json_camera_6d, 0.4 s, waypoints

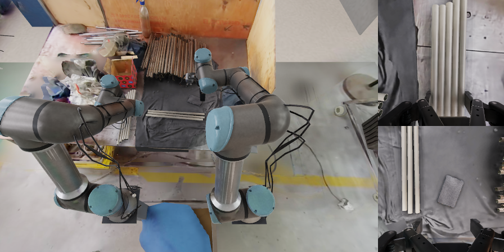R 83 -185 1165, 8 40 91, 8 -91 40, 87. L -376 -67 1219, 0 46 89, -100 1 -1, 61. Camera 1061, -1 -46 -89
{"right": {"position": [0.083, -0.185, 1.165], "rotation": [-0.994, -0.040, 0.099, 0.076, -0.915, 0.396], "gripper": 0.087}, "left": {"position": [-0.376, -0.067, 1.219], "rotation": [0.014, 0.886, -0.463, -1.000, 0.013, -0.005], "gripper": 0.061}}

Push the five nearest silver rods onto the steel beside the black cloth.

{"right": {"position": [0.056, -0.176, 1.230], "rotation": [-0.913, -0.361, 0.191, 0.408, -0.810, 0.421], "gripper": 0.087}, "left": {"position": [-0.379, -0.067, 1.224], "rotation": [0.001, 0.886, -0.464, -1.000, 0.002, 0.001], "gripper": 0.076}}
